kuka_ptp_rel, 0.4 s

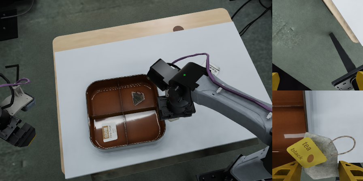R joints 34 90 70 -69 0 37, 229 -158 115, 2 1 -100, -7 -100 -1, 42. L joints 0 88 81 -83 0 41, 260 312 170, 0 0 -100, -65 -76 0, 92. Camera -3 8 852, 41 -9 -91, -21 -98 0

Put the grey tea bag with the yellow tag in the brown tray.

R: PTP_REL {A1 6.93, A2 6.25, A3 6.81, A4 -0.54, A5 0.03, A6 5.49}
R: GRIP(28.3)
L: GRIP(93.0)
